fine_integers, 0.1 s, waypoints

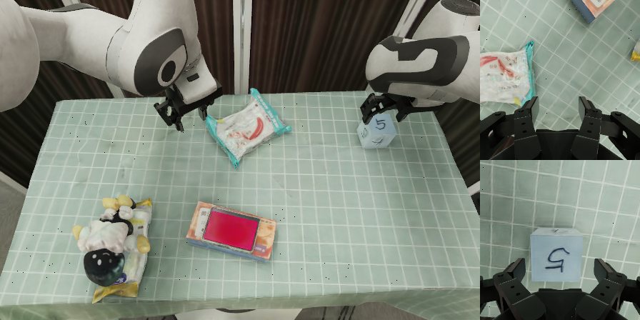R 645 -352 93, 0 1 -100, -17 99 1, 85. L 553 137 177, 0 1 -100, -60 80 1, 50. Camera 133 -2 756, 48 3 -88, 6 -100 0
64520,-35217,9261,-2612,31299,186,8482,55279,13662,17712,-9962,29761,113,4989

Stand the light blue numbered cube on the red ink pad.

64504,-35901,9147,-2580,31344,20,8493,56054,13986,17158,-9571,29875,-38,5007
